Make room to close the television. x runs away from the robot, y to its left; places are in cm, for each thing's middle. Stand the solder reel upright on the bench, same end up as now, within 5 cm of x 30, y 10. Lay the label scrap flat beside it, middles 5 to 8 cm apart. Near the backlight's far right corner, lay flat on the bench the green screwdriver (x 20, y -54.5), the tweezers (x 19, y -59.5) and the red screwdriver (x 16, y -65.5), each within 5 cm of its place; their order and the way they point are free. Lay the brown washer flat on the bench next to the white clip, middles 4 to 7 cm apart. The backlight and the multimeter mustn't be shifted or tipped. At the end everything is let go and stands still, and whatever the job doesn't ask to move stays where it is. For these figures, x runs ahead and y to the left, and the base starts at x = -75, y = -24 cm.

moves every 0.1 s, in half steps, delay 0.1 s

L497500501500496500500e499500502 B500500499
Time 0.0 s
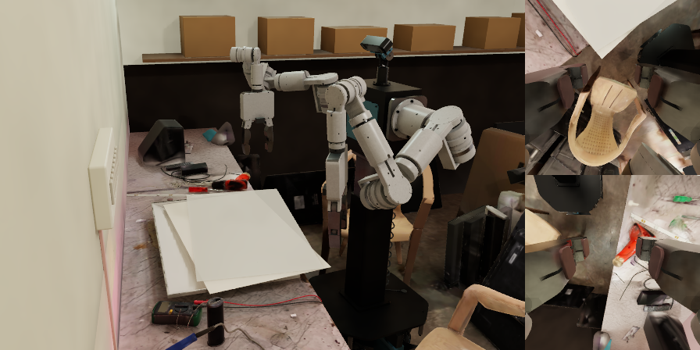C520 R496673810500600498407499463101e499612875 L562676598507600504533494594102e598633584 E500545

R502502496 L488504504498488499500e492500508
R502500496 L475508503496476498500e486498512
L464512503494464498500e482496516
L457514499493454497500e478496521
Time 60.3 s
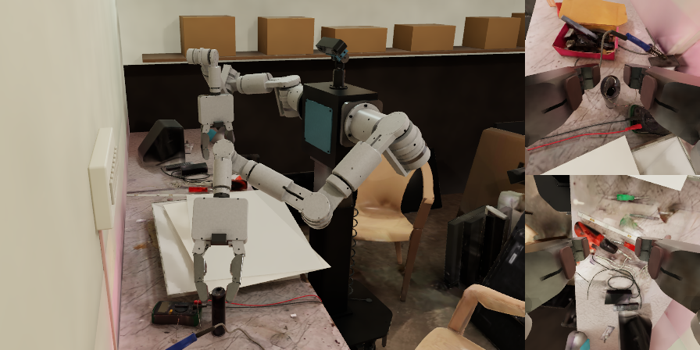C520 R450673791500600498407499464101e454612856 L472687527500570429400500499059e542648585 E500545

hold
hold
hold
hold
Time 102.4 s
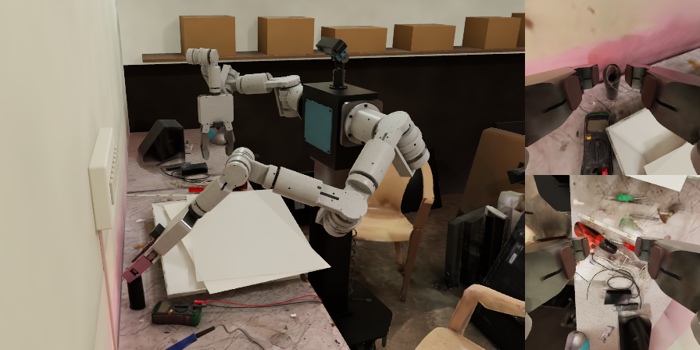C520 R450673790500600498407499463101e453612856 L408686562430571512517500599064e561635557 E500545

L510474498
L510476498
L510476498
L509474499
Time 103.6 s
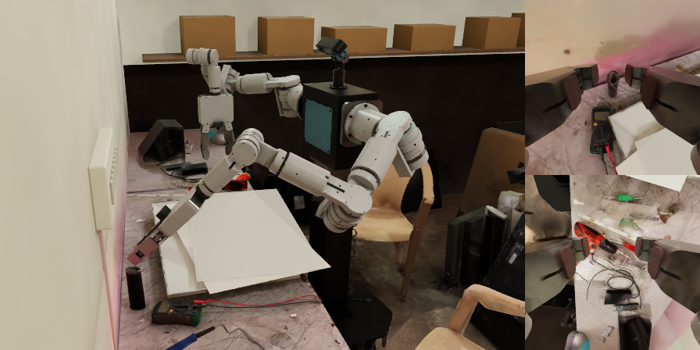C520 R450673790500600498407499463101e453612856 L413672561430571511516500599064e563630554 E500545

hold
hold
L500500500500500500505
hold
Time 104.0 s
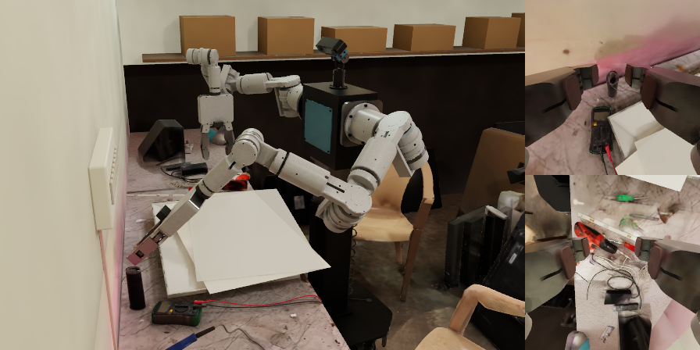C520 R450673791500600498407499463101e453612856 L413672561430571511516500599064e563630554 E500545

hold
hold
hold
hold
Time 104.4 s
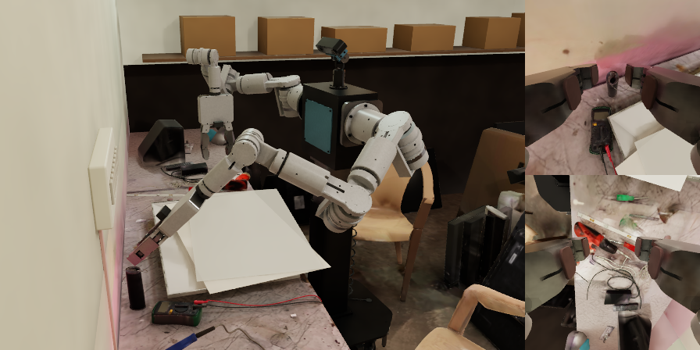C520 R450673791500600498407499463101e453612856 L413672561430571511516500599064e563630554 E500545

hold
hold
hold
L500498500500500500539
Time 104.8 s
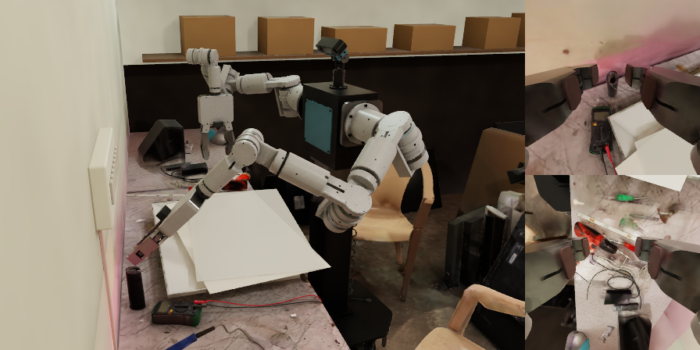C520 R450673791500600498407499464101e453612856 L413672561430571511516500599064e563630554 E500545

L500498500500500500540
L500500500500500500513
hold
hold
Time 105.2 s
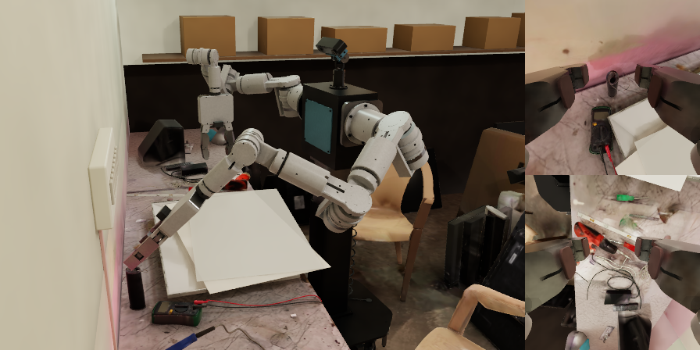C520 R450673791500600498407499463101e453612856 L413672561430571511516500599102e563631554 E500545

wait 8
L506504496e506502496
L523514481504498500500e525508487
L547530459511496500500e552516474
L570538436514494502500e581522462
L591538420516492502500e605518454
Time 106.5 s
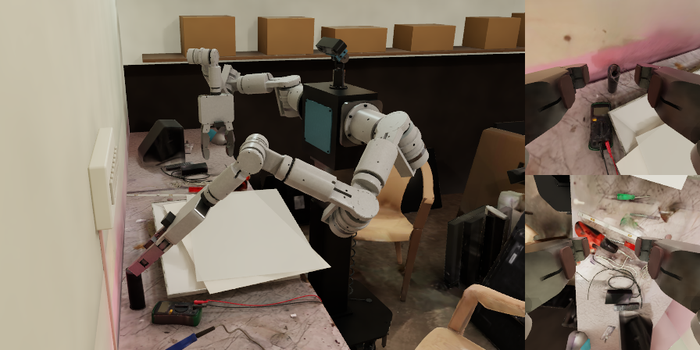C520 R450673791500600498407499464101e454612857 L417675559430570514516496599102e567632552 E500545

L608528410516492502500e623508453
L619514410514492503500e636494458
L623494410509490506500e645476462
L626472419506492507500e648456470
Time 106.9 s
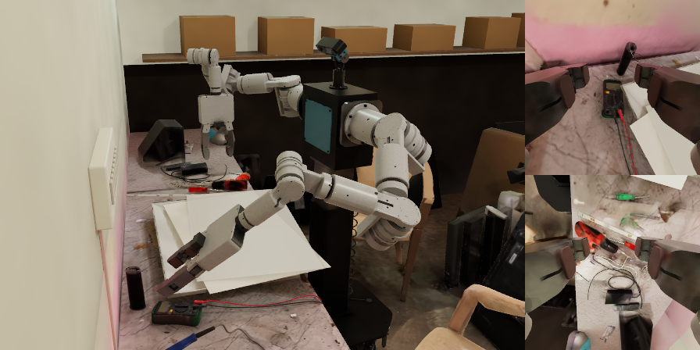C520 R450673791500600498407499464101e454612857 L441679540426565519511483598102e596633542 E500545

L617452440500496506500e638432478
L601440463496498505500e622412487
L585434494492504503500e601396496
L564438522491508501500e576388503
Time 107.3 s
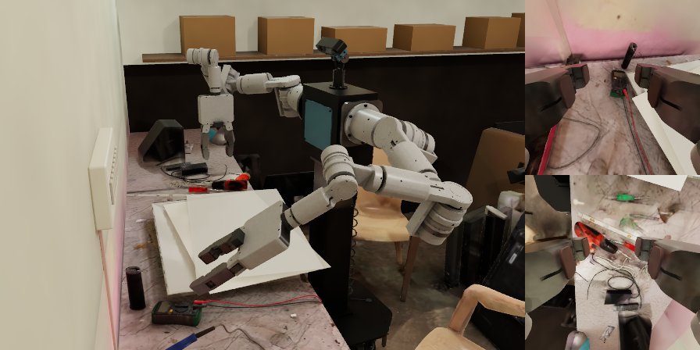C520 R450673791500600498407499463101e453612856 L464667530422561518509484598102e623618538 E500545

L545442549492510499500e553388509
L529456566493512497500e531394513
L517470574493514497500e514404514
L508480568493514497500e501422513
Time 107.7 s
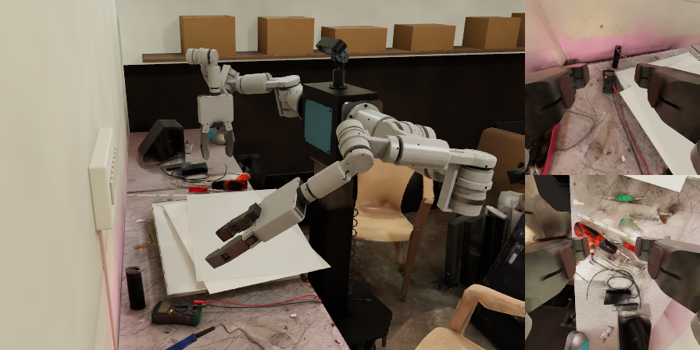C520 R449673790500600498407499463101e453612856 L472656539423561520516488598102e634598539 E500545

L506490554495510496500e495442511
L505500535498506495500e493472506
L503502514e497490503
hold
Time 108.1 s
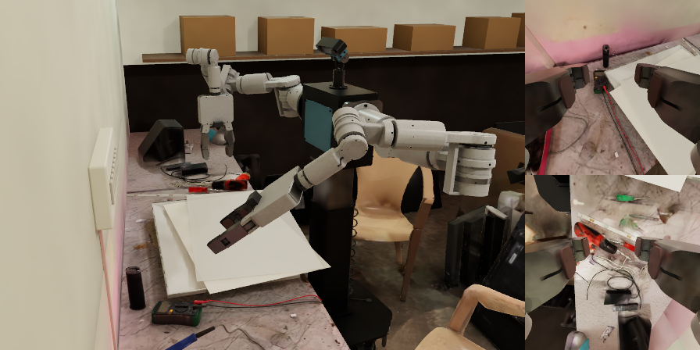C520 R450673790500600498407499463101e453612856 L473653551427564524524491597102e634586542 E500545

hold
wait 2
L503504499498500499500e501506498
L513518495491504496500e498504499
L527538487484510491500e494498500
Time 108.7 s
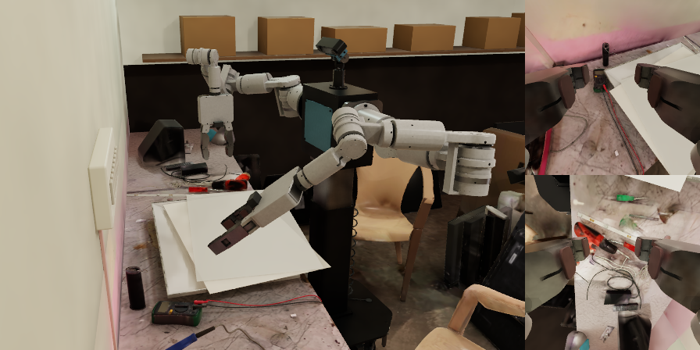C520 R450673790500600498407499463101e453612856 L474654551428565523524493597102e633586542 E500545

L540554482478516485500e485494500
L550566478473520480500e478492500
L562578476469526476500e477492499
L571582475466532473500e470494499
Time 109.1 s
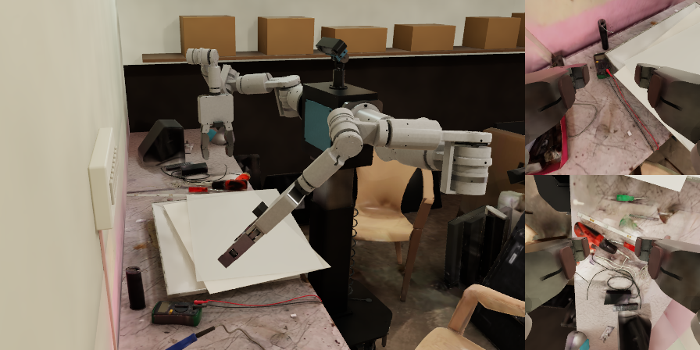C520 R450673790500600498407499463101e453612856 L483666548439577520537506593102e630585541 E500545

L574580479466534473500e467498497
L579580481467538471500e462504497
L579572483469540470500e457508495
L576570488472542469500e450514495
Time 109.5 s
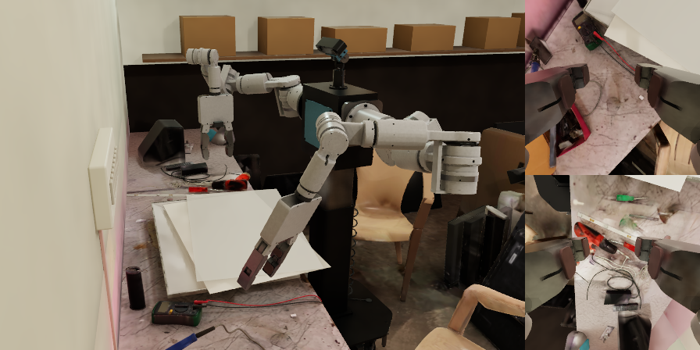C520 R450673790500600498407499463101e453612856 L498681543458590513560517578102e624585541 E500545

L574564494478544469500e448522494
L567556500482542471500e452528495
L559548503485538474500e457530495
L553542507489534478500e465532496
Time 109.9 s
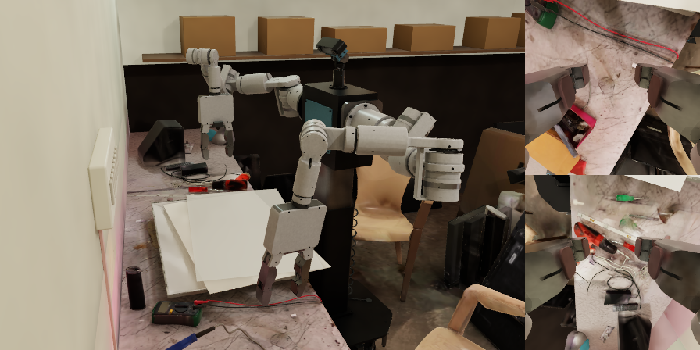C520 R450673790500600498407499463101e453612856 L515695541485599504587512548102e613590540 E500545

L546536508493530480500e468532498
L537530509496524483500e473530497
L525522508498518488500e483522499
L516514504499510493500e492514499
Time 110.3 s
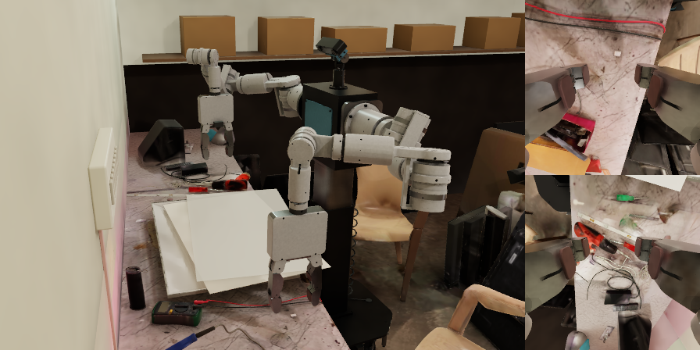C520 R450673790500600498407499464101e453612856 L524701542499600501596501528102e606596539 E500545

L506504502e500506500
hold
hold
hold
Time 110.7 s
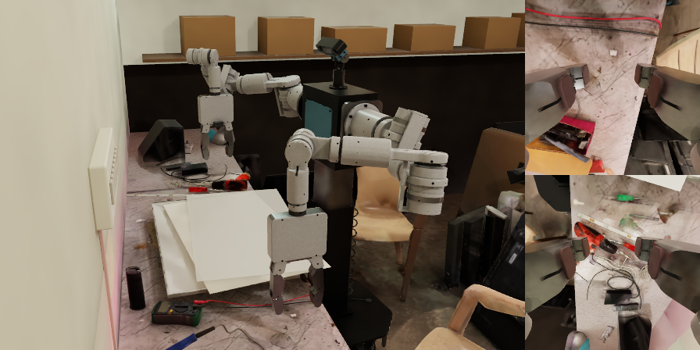C520 R450673791500600498407499464101e453612856 L526703543501600500597499525102e605598539 E500545

hold
L500500500500500500460
L500500500502500501460
L500500500502500501460
L500500500500500500460
L500500500500500500492
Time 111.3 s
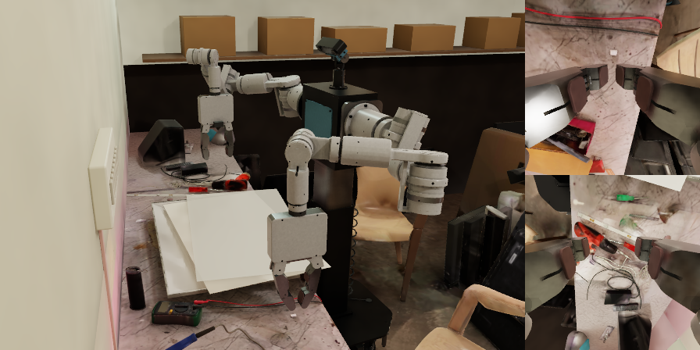C520 R450673791500600498407499464101e453612856 L526703542501600500597499525021e605598539 E500545

hold
hold
hold
hold
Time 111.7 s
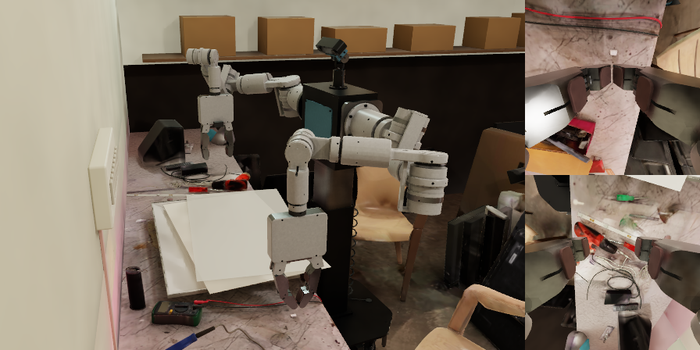C520 R450673791500600498407499464101e453612856 L526703542501600500597499525016e605598539 E500545

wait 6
L501508503
L501518503
L501520503
L501518503
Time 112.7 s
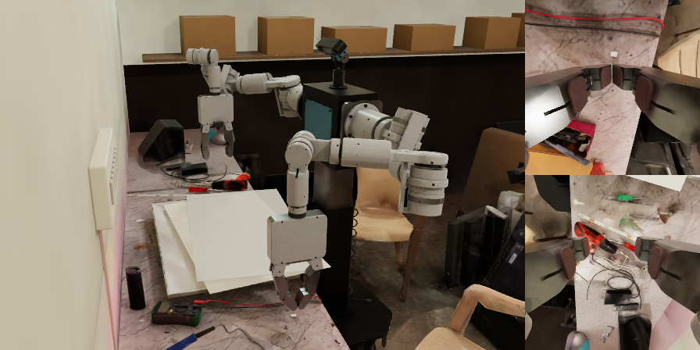C520 R450673791500600498407499464101e453612856 L525705543500600501597500524015e605598539 E500545

L501512503
L501512503
L502514501
L502512501
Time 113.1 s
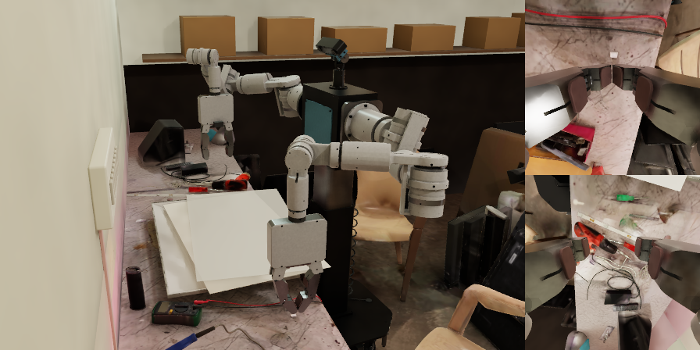C520 R450673791500600498407499464101e453612856 L525708544500600501597500524015e605600539 E500545

L500510500
L500510500e501518498
L501510503e501520498
L500510504
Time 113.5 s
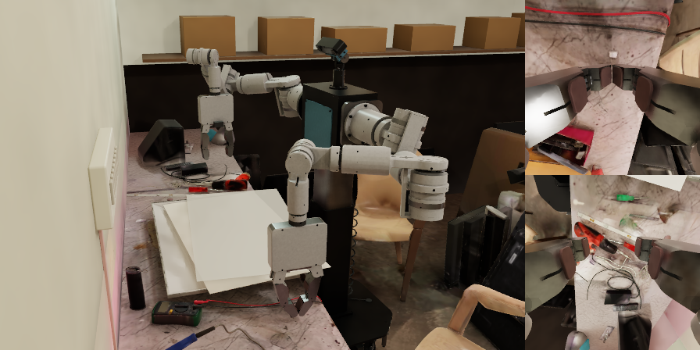C520 R450673791500600498407499464101e453612856 L526710544500600501597499524015e606602539 E500545

L502508501
L500506500
hold
L500504500
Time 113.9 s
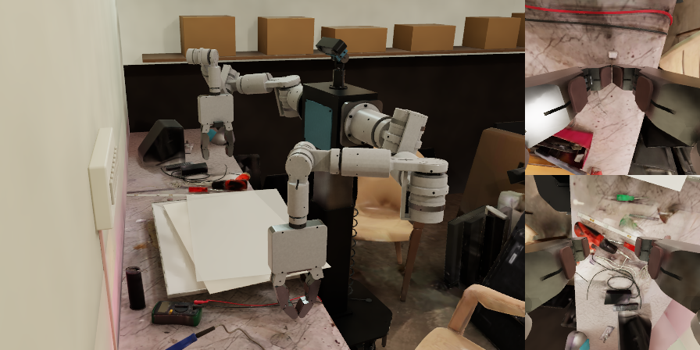C520 R450673791500600498407499464101e453612856 L526712544500600501597499525015e606603539 E500545

L500504500
L502504501
L500504500
L500506500
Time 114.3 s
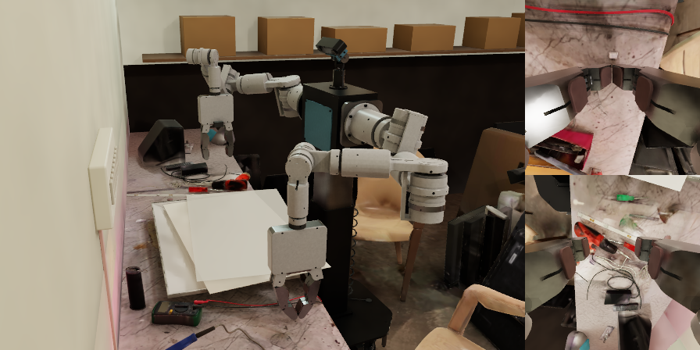C520 R450673791500600498407499464101e453612856 L526713544500600501597500524015e606603539 E500545

L500504500e500516500
L500504500e500516500
L499506502
L502506501
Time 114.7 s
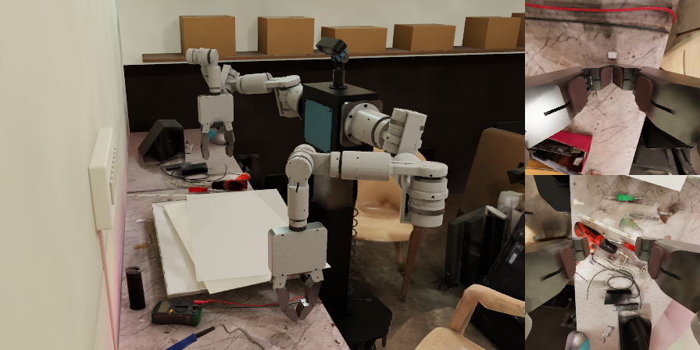C520 R450673791500600498407499464101e453612856 L526714544501600501597499524015e606605539 E500545

L500504500
L500504500
L500504500
hold
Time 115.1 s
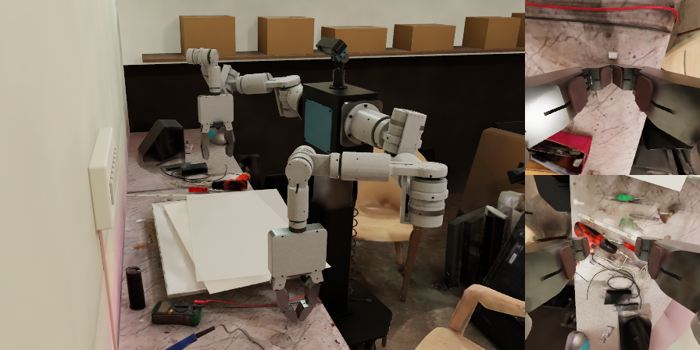C520 R450673791500600498407499464101e453612856 L526715544500600501597499524015e606606539 E500545

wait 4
L500500504
L501502509
L498502510
L498502510
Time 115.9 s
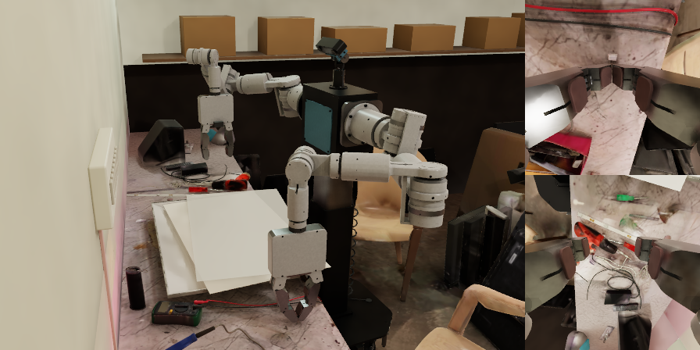C520 R450673791500600498407499464101e453612856 L526715545500600501597499525015e606606539 E500545

L499502508
L500502506
L500502506
L500502506e500514500
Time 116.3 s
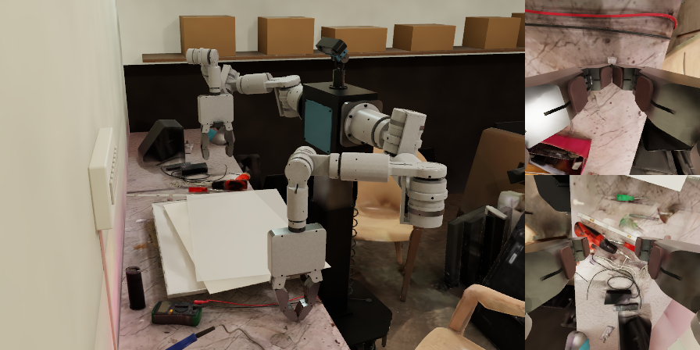C520 R450673791500600498407499464101e453612856 L526716547500600501597499525015e605606539 E500545

Le500516500
L500502504
L500502504
L498502504
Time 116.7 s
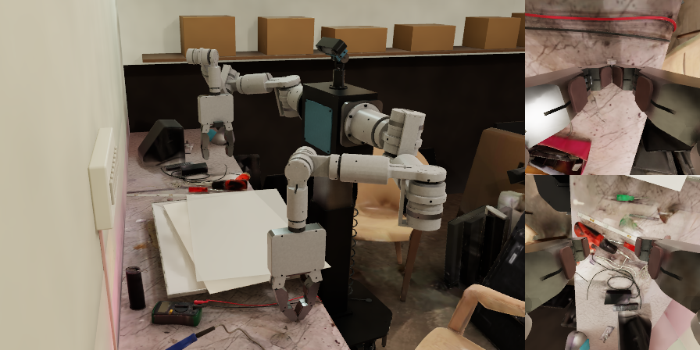C520 R450673791500600498407499464101e453612856 L526716548501600501597499525015e605608539 E500545

L498502504
L500502504
L500502504
L500504504
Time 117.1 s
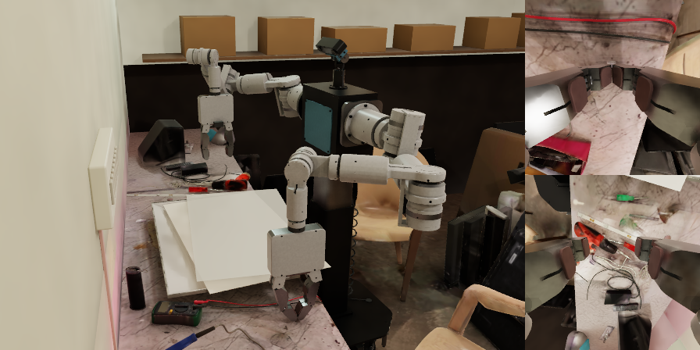C520 R450673791500600498407499464101e453612856 L526717548501600501597499525015e605609539 E500545

L498504504e500514500
L498502504e500516500
L500502506
hold
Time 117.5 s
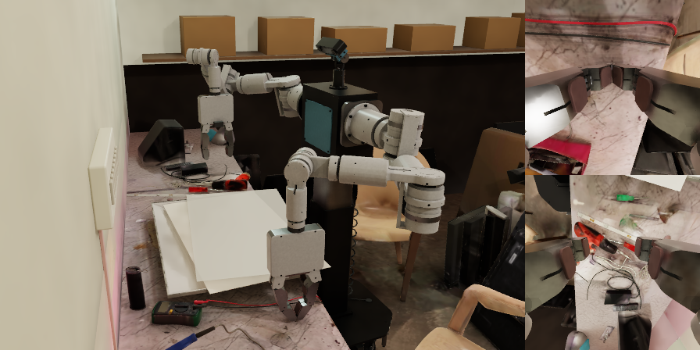C520 R450673791500600498407499464101e453612856 L525717549500600501597499525015e605610539 E500545

hold
hold
hold
hold
L500502500
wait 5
L500502500
L500504500
hold
hold
hold
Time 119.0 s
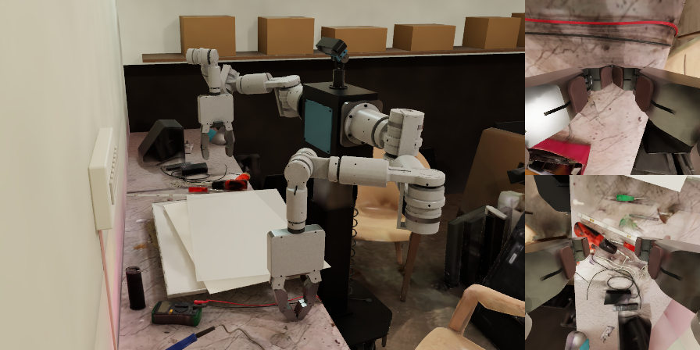C520 R449672790500600498407499463101e453612856 L525718549500600501597500525015e605611539 E500545

hold
hold
L500502500
hold
hold
L500500500
L500500500
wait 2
L489500495
L477500493
